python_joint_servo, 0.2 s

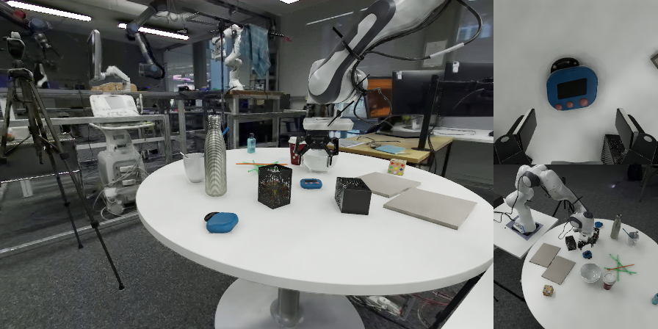R joints -3 30 3 -111 -1 142 40, 628 2 76, 1 0 -100, -62 -79 -1, 87. Camera 71 625 300, 82 -51 -26, -53 -85 1
arm.servo_j([-0.044, 0.525, 0.051, -1.940, -0.018, 2.482, 0.701])
arm.gripper.move(0.087)

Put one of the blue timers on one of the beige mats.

arm.servo_j([-0.048, 0.585, 0.053, -1.891, -0.025, 2.474, 0.677])
arm.gripper.move(0.088)
